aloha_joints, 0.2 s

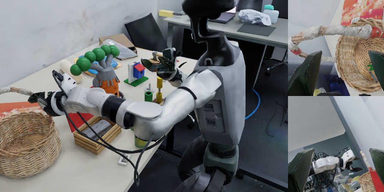R joints -9 -23 32 -29 62 -16 31, 213 0 254, 41 63 66, 90 -17 -40, 74. L joints -49 90 -34 8 -26 16 -16, 406 324 200, 92 3 -39, -33 -46 -82, 62. Camera -125 688 609, 39 -74 -55, -88 -47 1
[-0.862, 1.570, -0.585, 0.138, -0.446, 0.287, -0.283, 0.75, -0.160, -0.409, 0.553, -0.506, 1.081, -0.278, 0.547, 0.90]

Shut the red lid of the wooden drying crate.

[-0.900, 1.632, -0.643, 0.116, -0.203, 0.096, -0.412, 0.68, -0.160, -0.409, 0.553, -0.506, 1.081, -0.278, 0.547, 0.90]
